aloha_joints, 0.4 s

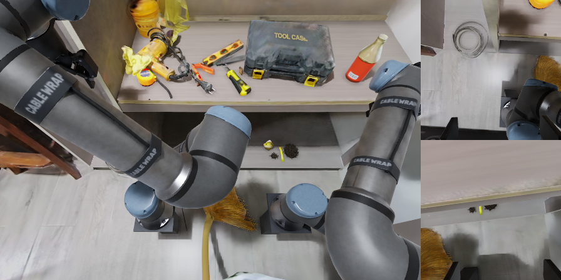R joints -122 -64 -110 -86 102 -26, 251 -529 12, 24 8 -97, -8 -99 -11, 88. L joints -19 -57 -77 -132 87 67, 192 383 218, 8 7 -99, 7 -100 -6, 88. Camera -193 35 622, 50 1 -87, 1 -100 -1
[-0.334, -0.988, -1.336, -2.296, 1.516, 1.162, 1.00, -2.125, -1.113, -1.928, -1.508, 1.772, -0.448, 1.00]

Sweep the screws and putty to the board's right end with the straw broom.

[-0.492, -0.973, -1.364, -2.308, 1.615, 1.004, 1.00, -2.173, -1.118, -1.949, -1.573, 1.765, -0.476, 1.00]
